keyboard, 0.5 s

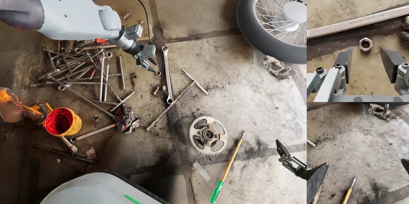R 439 489 20, 14 59 80, 98 1 -18, 101. L 5 650 385, 56 82 -9, -16 0 -99, 39. Camera 704, 0 95 30, 100 0 0

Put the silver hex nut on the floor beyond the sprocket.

L> d10 f22 s3 x1
